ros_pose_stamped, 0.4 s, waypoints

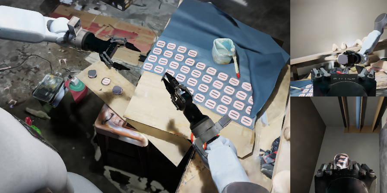R 527 -63 271, 24 94 25, 9 23 -97, 43. L 505 64 286, 26 -97 -3, -96 -25 -14, 80. Camera 74 -363 963, 42 37 -83, 66 -75 0
right_pose: {position: {x: 0.5267, y: -0.0625, z: 0.2712}, orientation: {x: -0.610, y: 0.065, z: -0.111, w: 0.782}}
right_gripper: {position: 0.0433}
left_pose: {position: {x: 0.5050, y: 0.0642, z: 0.2861}, orientation: {x: 0.537, y: -0.478, z: 0.581, w: 0.382}}
left_gripper: {position: 0.0803}

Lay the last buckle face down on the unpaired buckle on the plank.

right_pose: {position: {x: 0.5169, y: -0.0287, z: 0.2879}, orientation: {x: -0.534, y: 0.083, z: -0.084, w: 0.837}}
right_gripper: {position: 0.0271}
left_pose: {position: {x: 0.5084, y: 0.0204, z: 0.2973}, orientation: {x: 0.504, y: -0.470, z: 0.603, w: 0.402}}
left_gripper: {position: 0.0808}
